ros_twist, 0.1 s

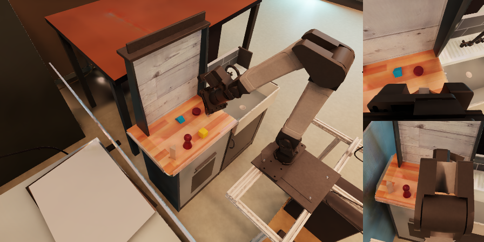R 327 27 62, 61 -13 -78, -24 -97 -2, 25. Camera -52 532 735, 48 -43 -76, -67 -74 0

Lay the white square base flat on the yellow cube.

twist: {linear: {x: -0.108, y: 0.196, z: 0.027}, angular: {x: -0.06, y: 0.17, z: 0.62}}
gripper: {position: 0.000}
